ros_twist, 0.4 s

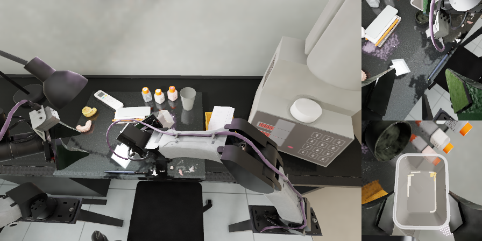R 316 26 93, 83 9 -55, 41 56 72, 74. L 167 253 193, 55 -69 -47, -79 -62 0, 86. Camera -61 -81 645, 57 5 -82, 4 -100 -3

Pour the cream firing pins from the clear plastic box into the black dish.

right_twist: {linear: {x: 0.000, y: 0.013, z: 0.003}, angular: {x: -0.22, y: -0.02, z: 0.16}}
right_gripper: {position: 0.063}
left_twist: {linear: {x: 0.000, y: 0.000, z: 0.000}, angular: {x: 0.00, y: 0.00, z: 0.00}}
left_gripper: {position: 0.087}
